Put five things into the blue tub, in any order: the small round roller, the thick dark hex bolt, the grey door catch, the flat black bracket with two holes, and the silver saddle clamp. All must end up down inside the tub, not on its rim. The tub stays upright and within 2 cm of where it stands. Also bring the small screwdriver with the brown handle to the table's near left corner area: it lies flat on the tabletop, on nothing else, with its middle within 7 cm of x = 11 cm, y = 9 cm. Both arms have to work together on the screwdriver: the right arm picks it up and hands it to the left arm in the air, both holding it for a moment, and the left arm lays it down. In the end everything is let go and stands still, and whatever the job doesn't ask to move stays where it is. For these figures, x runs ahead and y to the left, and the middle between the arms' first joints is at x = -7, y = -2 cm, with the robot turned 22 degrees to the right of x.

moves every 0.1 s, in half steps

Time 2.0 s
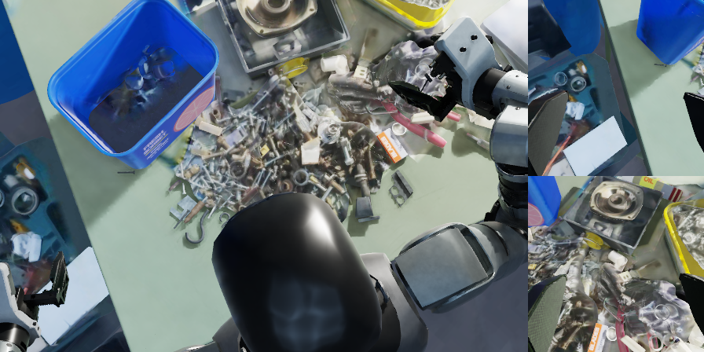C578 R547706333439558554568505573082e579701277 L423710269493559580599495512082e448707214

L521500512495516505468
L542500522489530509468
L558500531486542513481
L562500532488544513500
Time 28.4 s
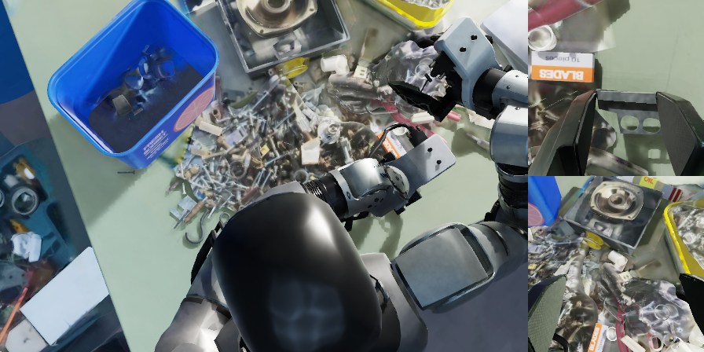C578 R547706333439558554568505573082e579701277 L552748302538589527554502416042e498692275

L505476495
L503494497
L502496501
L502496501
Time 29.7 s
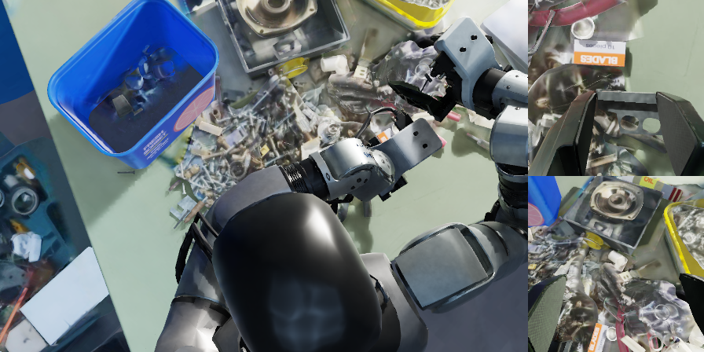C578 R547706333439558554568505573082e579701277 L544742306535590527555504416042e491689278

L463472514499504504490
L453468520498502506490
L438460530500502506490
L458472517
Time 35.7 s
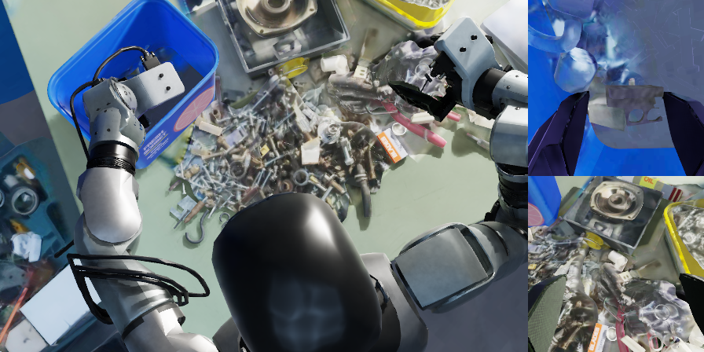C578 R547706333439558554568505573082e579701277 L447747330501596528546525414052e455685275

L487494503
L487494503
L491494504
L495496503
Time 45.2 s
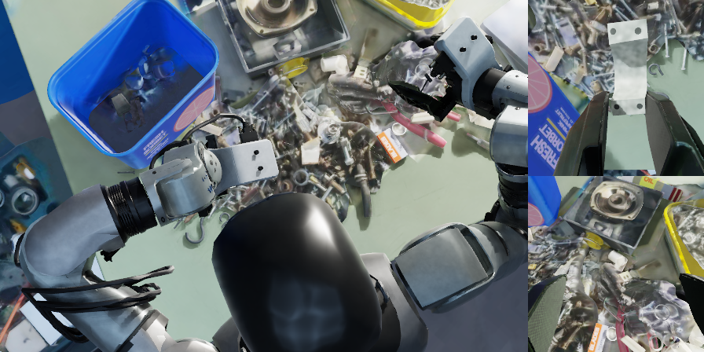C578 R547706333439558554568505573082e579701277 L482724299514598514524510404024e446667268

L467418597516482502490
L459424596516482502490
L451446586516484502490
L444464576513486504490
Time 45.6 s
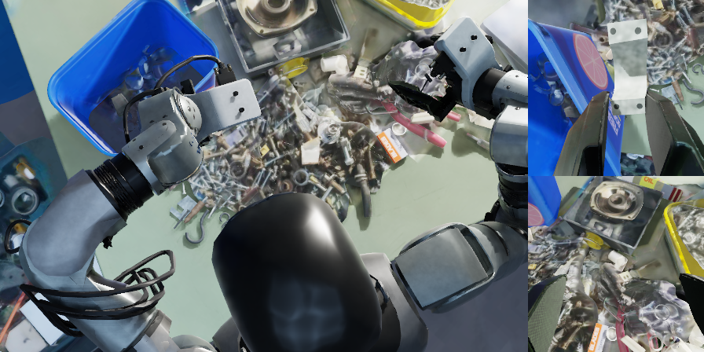C578 R547706333439558554568505573082e579701277 L475713313512597523534518408024e449660268

L439474570513488504490
L457480550509492505490
L452490545510492503490
L443494546510492503490e496518505
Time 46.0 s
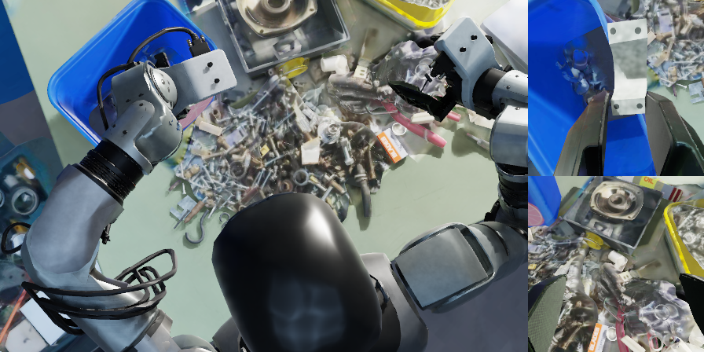C578 R547706333439558554568505573082e579701277 L468711322510596528538522410024e449660269

L428494557513488504490
L446492543511492505490
L453498543511492505490
L446512545512490503490
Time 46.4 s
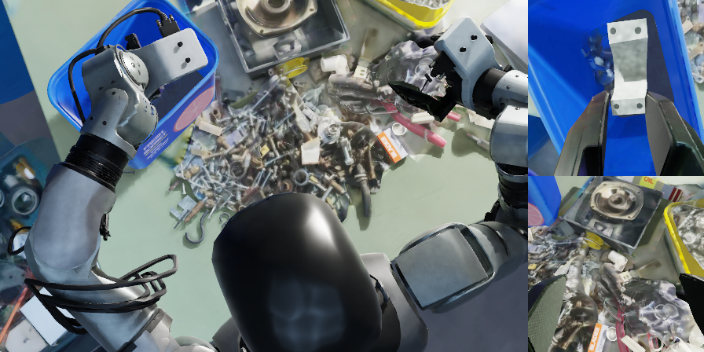C578 R547706333439558554568505573082e579701277 L459711329508594533543527414024e449664270

L432522551513486504490
L441538542515486506490
L455556533517488507490
L466566524515488506490
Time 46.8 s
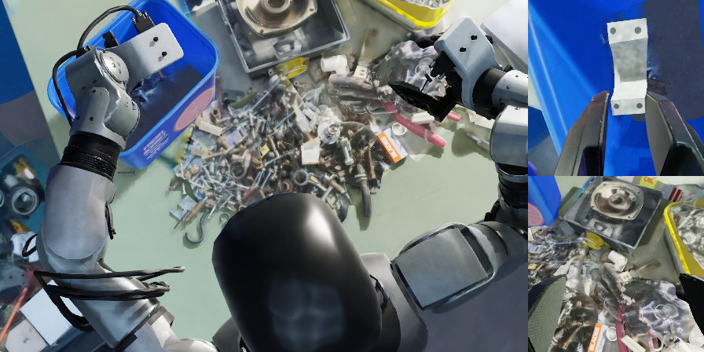C578 R547706333439558554568505573082e579701277 L451721335504592540549533419024e449671272

L480566519513492506490
L487566517511492505490
L489564511509494505490
L489542511507496504490e506540502
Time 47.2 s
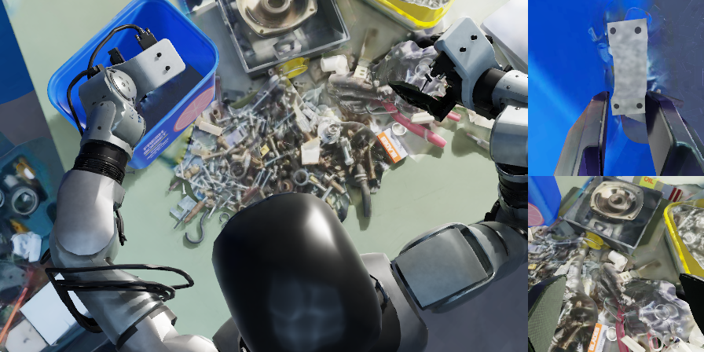C578 R547706333439558554568505573082e579701277 L449735336502590544552537423024e450679272

L491532510505498504490e506534500
L493530509
L494528507
L492524506
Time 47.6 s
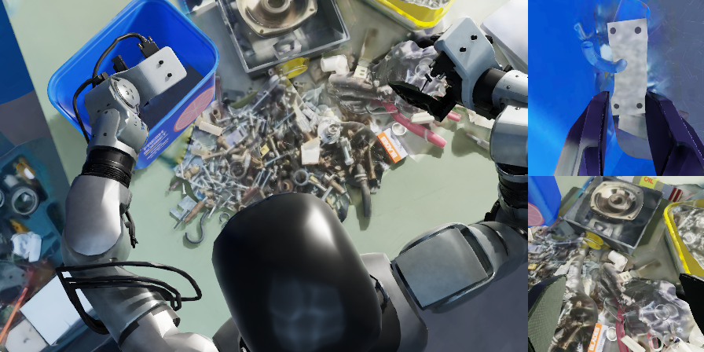C578 R547706333439558554568505573082e579701277 L449741336501589545552538423024e451685272

L494520507
L495516505
L493512504
L495510503
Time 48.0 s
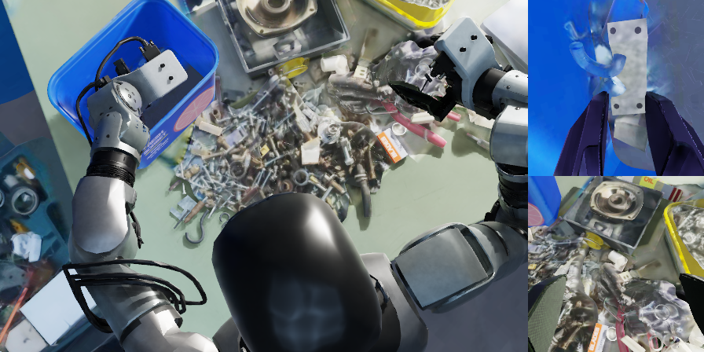C578 R547706333439558554568505573082e579701277 L449744337501589545552538424024e453687273

L495510503
L495512503
L495512503
L493508502
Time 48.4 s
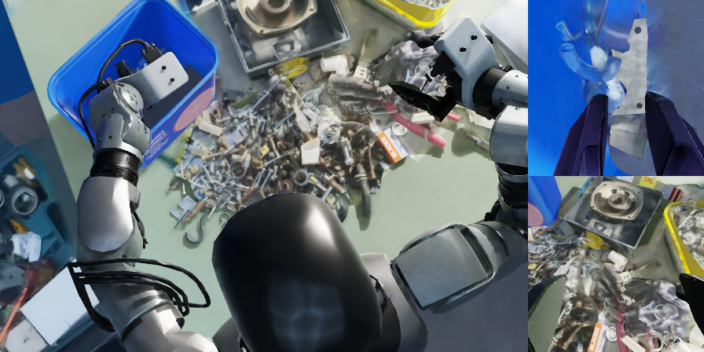C578 R547706333439558554568505573082e579701277 L449746337501589546552538424024e454688273

L493502502501500504515
L495500503501500504515
L498500501501502502512
hold
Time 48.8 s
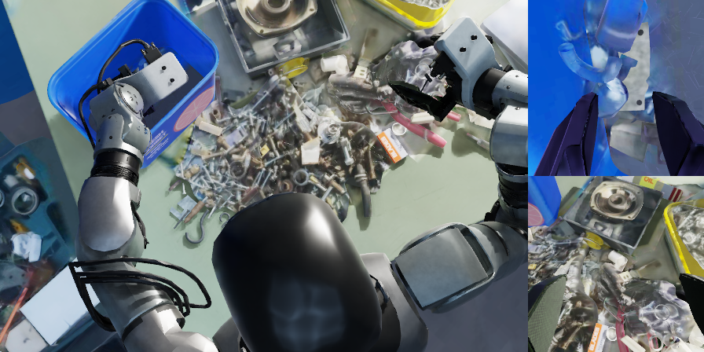C578 R547706333439558554568505573082e579701277 L449746337501589546552539424037e454689273

hold
L494498500
L496500501
hold
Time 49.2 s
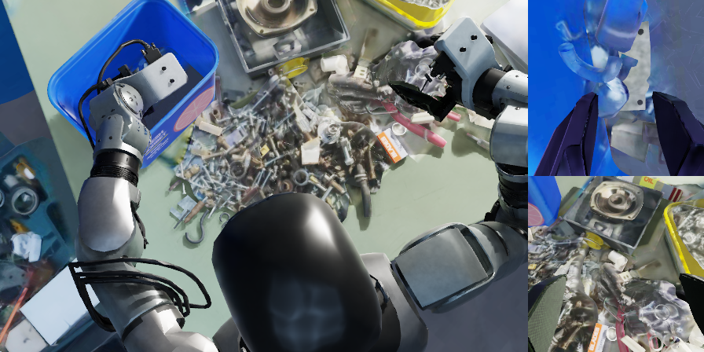C578 R547706333439558554568505573082e579701277 L449746337501589546551539424037e454688273

hold
hold
hold
L502452501
L500404500
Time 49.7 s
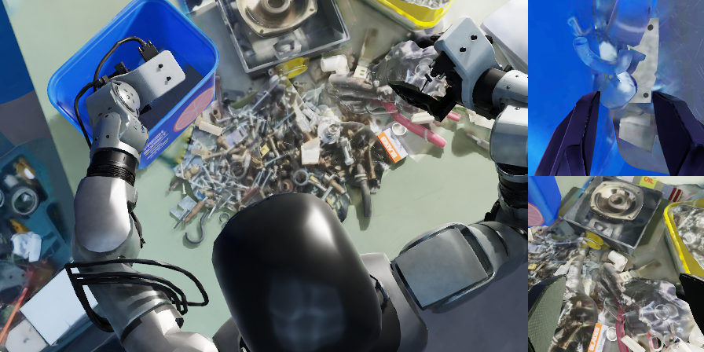C578 R547706333439558554568505573082e579701277 L447741338499588547551541424037e453686273

L509378496498508501500
L517384492493518502500
L524398488491530504500
L525408486488538507500
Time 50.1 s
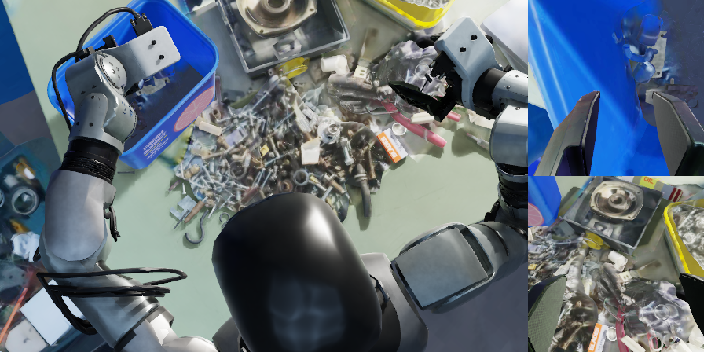C578 R547706333439558554568505573082e579701277 L449720337502590544541540418037e449673271

L537430479487544509500
L548446476489544511500
L561468467489542509500
L574480465491542510500e495490495
